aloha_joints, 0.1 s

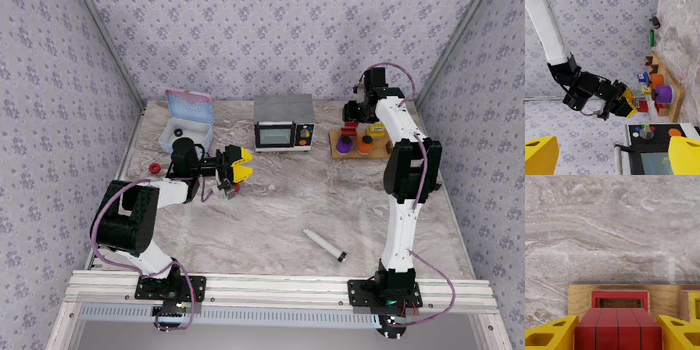R joints 3 129 118 -47 -4 4, 564 -270 122, 52 8 -85, 2 -100 -8, 46. L joints -11 91 37 50 72 95, 308 86 197, 12 -99 -4, -1 4 -100, 65. Camera -167 13 906, 53 4 -85, 3 -100 -2
[-0.187, 1.596, 0.639, 0.874, 1.257, 1.654, 0.70, 0.050, 2.258, 2.062, -0.824, -0.062, 0.065, 0.49]

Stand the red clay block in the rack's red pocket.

[-0.187, 1.596, 0.639, 0.874, 1.257, 1.654, 0.71, 0.050, 2.259, 2.016, -0.758, -0.067, 0.073, 0.37]
